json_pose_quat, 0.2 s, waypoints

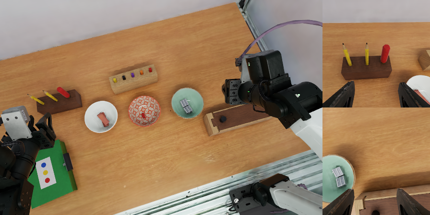R 329 -283 180, 51 0 -86, -17 -98 -10, 49. L 397 281 195, 87 -16 -47, -13 -99 8, 49. Camera 153 -3 759, 29 -9 -95, -29 -96 0
{"right": {"position": [0.329, -0.283, 0.180], "rotation": [0.026, -0.959, 0.098, -0.265], "gripper": 0.049}, "left": {"position": [0.397, 0.281, 0.195], "rotation": [0.070, 0.857, -0.036, 0.509], "gripper": 0.049}}

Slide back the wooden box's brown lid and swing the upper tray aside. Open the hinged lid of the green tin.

{"right": {"position": [0.283, -0.268, 0.154], "rotation": [0.007, -0.996, 0.035, -0.081], "gripper": 0.040}, "left": {"position": [0.355, 0.279, 0.177], "rotation": [-0.018, 0.929, -0.006, 0.369], "gripper": 0.042}}
